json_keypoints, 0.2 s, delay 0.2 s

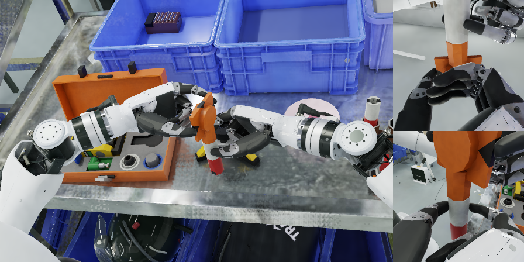R 450 -52 188, -36 90 -25, 93 37 0, 23, tips 14 102 190, 12 155 200, -3 112 149, -21 118 147, -39 122 154. L 452 -47 260, -38 -87 32, 92 -40 1, 60, tips 73 94 183, 66 178 187, 66 116 142, 83 113 134, 100 129 128. Camera 3 -176 721, 66 21 -72, 10 -98 -19
{"right": {"points": [492.6, -159.9, 218.8, 430.0, -59.9, 188.4, 469.9, -44.1, 188.5], "thumb": [13.8, 102.1, 190.5], "index": [12.0, 155.5, 199.9], "middle": [-3.2, 112.5, 148.6], "ring": [-20.8, 117.6, 146.8], "little": [-39.5, 122.3, 153.6]}, "left": {"points": [498.2, 56.8, 221.9, 489.0, -63.4, 260.2, 415.6, -31.3, 259.5], "thumb": [73.4, 94.1, 182.7], "index": [65.5, 178.4, 187.2], "middle": [65.8, 116.3, 142.4], "ring": [82.9, 113.2, 133.9], "little": [99.6, 129.2, 127.5]}}

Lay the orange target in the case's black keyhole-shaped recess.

{"right": {"points": [493.5, -159.8, 208.8, 441.5, -55.5, 178.5, 460.1, -48.1, 178.7]}, "left": {"points": [498.9, 56.7, 235.7, 467.7, -54.2, 273.6, 436.5, -40.2, 273.3], "thumb": [73.4, 93.9, 182.7], "index": [65.5, 178.3, 187.2]}}
